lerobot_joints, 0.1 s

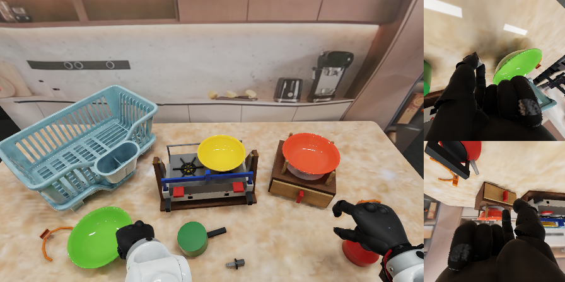R joints -134 -62 109 -121 -60 -6 1, 352 -307 148, 35 52 -78, -93 29 -23, 25, tips -4 -135 184, -6 -164 184, -10 -140 106, 3 -137 95, 18 -130 87. L joints 110 -86 -62 -114 132 39 -62, 309 169 51, 9 -19 -98, 63 77 -9, 9, tips 3 144 176, 2 164 174, -15 141 92, 4 140 85, 17 139 82. Camera 92 -13 692, 70 2 -71, 2 -100 -1
{"right_j1.pos": -133.9, "right_j2.pos": -61.8, "right_j3.pos": 108.9, "right_j4.pos": -120.5, "right_j5.pos": -60.5, "right_j6.pos": -6.0, "right_j7.pos": 0.8, "right_grip.pos": 27, "right_thumb_x.pos": -4.5, "right_thumb_y.pos": -135.4, "right_thumb_z.pos": 183.8, "right_index_x.pos": -6.0, "right_index_y.pos": -164.0, "right_index_z.pos": 183.8, "right_middle_x.pos": -9.6, "right_middle_y.pos": -140.3, "right_middle_z.pos": 105.7, "right_ring_x.pos": 3.1, "right_ring_y.pos": -137.3, "right_ring_z.pos": 94.9, "right_little_x.pos": 18.3, "right_little_y.pos": -130.3, "right_little_z.pos": 87.4, "left_j1.pos": 110.2, "left_j2.pos": -86.5, "left_j3.pos": -62.5, "left_j4.pos": -113.9, "left_j5.pos": 131.7, "left_j6.pos": 38.8, "left_j7.pos": -62.2, "left_grip.pos": 9, "left_thumb_x.pos": 3.4, "left_thumb_y.pos": 144.3, "left_thumb_z.pos": 176.0, "left_index_x.pos": 1.6, "left_index_y.pos": 164.2, "left_index_z.pos": 173.5, "left_middle_x.pos": -14.6, "left_middle_y.pos": 140.8, "left_middle_z.pos": 92.0, "left_ring_x.pos": 3.7, "left_ring_y.pos": 140.2, "left_ring_z.pos": 85.1, "left_little_x.pos": 17.1, "left_little_y.pos": 139.1, "left_little_z.pos": 81.5}

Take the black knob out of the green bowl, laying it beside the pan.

{"right_j1.pos": -131.5, "right_j2.pos": -58.8, "right_j3.pos": 104.8, "right_j4.pos": -119.6, "right_j5.pos": -64.1, "right_j6.pos": -9.1, "right_j7.pos": -2.5, "right_grip.pos": 31, "right_thumb_x.pos": -4.0, "right_thumb_y.pos": -135.6, "right_thumb_z.pos": 183.6, "right_index_x.pos": -5.8, "right_index_y.pos": -163.7, "right_index_z.pos": 183.6, "right_middle_x.pos": -9.6, "right_middle_y.pos": -140.3, "right_middle_z.pos": 105.7, "right_ring_x.pos": 3.1, "right_ring_y.pos": -137.3, "right_ring_z.pos": 94.9, "right_little_x.pos": 18.3, "right_little_y.pos": -130.3, "right_little_z.pos": 87.4, "left_j1.pos": 109.9, "left_j2.pos": -86.4, "left_j3.pos": -62.1, "left_j4.pos": -109.4, "left_j5.pos": 128.7, "left_j6.pos": 41.0, "left_j7.pos": -58.5, "left_grip.pos": 0, "left_thumb_x.pos": 3.3, "left_thumb_y.pos": 144.2, "left_thumb_z.pos": 176.0, "left_index_x.pos": 1.5, "left_index_y.pos": 164.2, "left_index_z.pos": 173.5, "left_middle_x.pos": -14.6, "left_middle_y.pos": 140.8, "left_middle_z.pos": 92.0, "left_ring_x.pos": 3.7, "left_ring_y.pos": 140.2, "left_ring_z.pos": 85.1, "left_little_x.pos": 17.1, "left_little_y.pos": 139.1, "left_little_z.pos": 81.5}
